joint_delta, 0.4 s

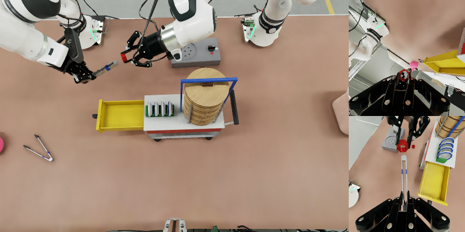R joints 15 -14 1 -136 25 119 -107, 410 -316 280, -13 34 -93, 93 36 0, 16. L joints -56 20 -7 -106 -110 159 -90, 354 -173 321, 8 -90 -42, 81 31 -51, 32. Camera 829 27 933, -35 -2 -94, 0 100 -2

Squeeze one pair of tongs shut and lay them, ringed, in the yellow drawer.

R506489519490508508522484 L500500500500500500500468
